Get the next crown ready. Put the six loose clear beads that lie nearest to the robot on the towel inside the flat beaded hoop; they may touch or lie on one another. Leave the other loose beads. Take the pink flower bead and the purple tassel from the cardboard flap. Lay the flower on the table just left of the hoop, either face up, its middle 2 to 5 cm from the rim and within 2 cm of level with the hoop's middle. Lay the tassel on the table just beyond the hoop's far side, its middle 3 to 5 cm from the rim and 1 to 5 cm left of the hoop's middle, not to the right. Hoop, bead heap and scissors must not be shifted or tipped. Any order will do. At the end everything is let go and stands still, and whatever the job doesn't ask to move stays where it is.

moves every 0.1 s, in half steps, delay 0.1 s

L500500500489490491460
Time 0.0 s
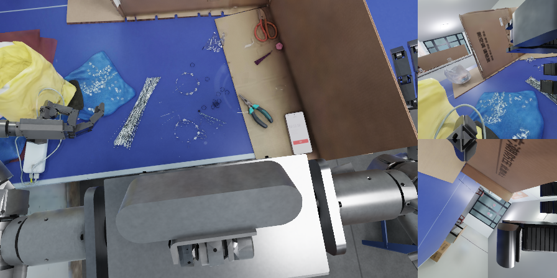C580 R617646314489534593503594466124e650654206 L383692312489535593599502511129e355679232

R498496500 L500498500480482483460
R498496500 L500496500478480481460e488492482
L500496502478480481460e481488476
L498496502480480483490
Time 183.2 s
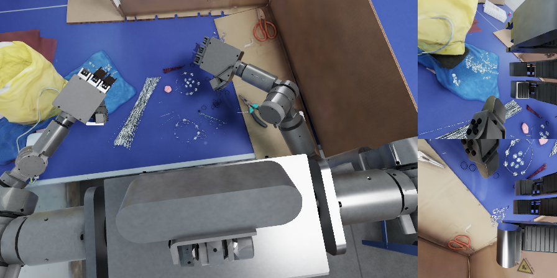C580 R505696347514596524552513415036e575691259 L412689320484597520514483597022e338658215

hold
hold
hold
hold
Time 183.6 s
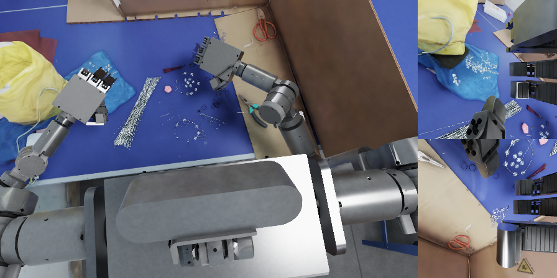C580 R505696347514596524552513415036e575691259 L412689320484597520514483597022e338658215

done
